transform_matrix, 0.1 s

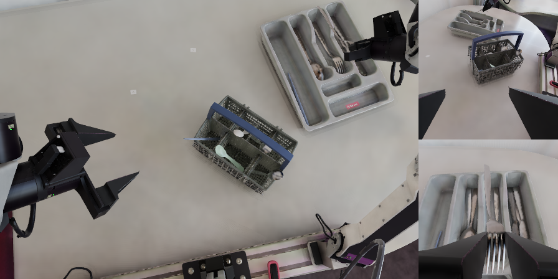R 493 -481 127, 59 6 -80, 11 -99 1, 22. L 273 125 293, 28 -65 -70, -92 -40 1, 87. Camera 151 -11 761, 25 -5 -97, -19 -98 0
right matrix: 0.797 0.111 0.594 0.493 0.094 -0.994 0.059 -0.481 0.597 0.009 -0.802 0.127; gripper: 0.022
left matrix: 0.286 -0.917 0.278 0.273 -0.644 -0.399 -0.653 0.125 0.709 0.008 -0.705 0.293; gripper: 0.087

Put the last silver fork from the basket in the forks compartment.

right matrix: 0.804 0.064 0.591 0.493 0.022 -0.997 0.077 -0.482 0.594 -0.049 -0.803 0.099; gripper: 0.000
left matrix: 0.288 -0.916 0.278 0.273 -0.644 -0.400 -0.652 0.125 0.709 0.008 -0.705 0.293
